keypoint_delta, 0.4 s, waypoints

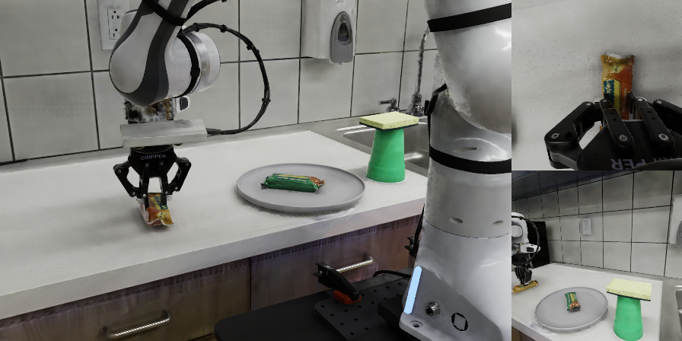R -181 382 903, 0 100 0, -94 0 -35, 28. Camera 402, 0 32 95, 100 0 0

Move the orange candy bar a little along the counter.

R499501499473501490525501510
